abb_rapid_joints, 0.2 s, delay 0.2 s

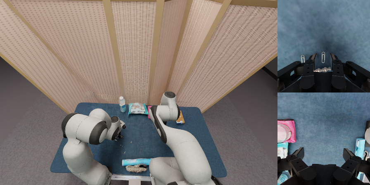R joints -1 -40 1 -153 0 113 45, 336 -253 324, 1 -1 -100, -100 -1 -1, 85. L joints -26 9 5 -164 -5 170 -24, 315 139 24, -5 2 -100, -61 -79 2, 30. Camera -119 -44 1171, 67 -2 -74, -1 -100 2
T_ROB_R: MoveAbsJ [-0.9,-39.6,0.9,-152.8,-0.3,113.4,44.7], vmax, fine, tool0;
T_ROB_R: g_MoveTo 84.9;
T_ROB_L: MoveAbsJ [-25.9,9.1,5.1,-164.0,-4.7,169.8,-23.6], vmax, fine, tool0;
T_ROB_L: g_MoveTo 29.7;

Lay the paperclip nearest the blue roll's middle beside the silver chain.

T_ROB_L: MoveAbsJ [-31.1,0.4,4.0,-165.8,-0.9,163.8,-34.2], vmax, fine, tool0;
T_ROB_L: g_MoveTo 30.1;
